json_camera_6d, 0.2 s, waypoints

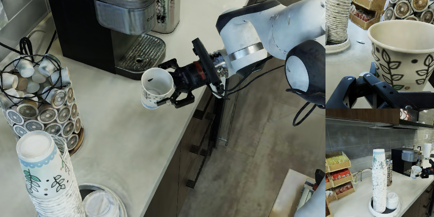R -27 -47 1145, -92 37 -10, -38 -85 36, 74. Camera 996, 0 -64 -77
{"arm": {"position": [-0.027, -0.047, 1.145], "rotation": [-0.049, -0.372, -0.927, -0.383, -0.850, 0.362], "gripper": 0.074}}

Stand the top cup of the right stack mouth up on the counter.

{"arm": {"position": [-0.024, -0.038, 1.189], "rotation": [-0.170, -0.478, -0.862, -0.424, -0.754, 0.502], "gripper": 0.034}}
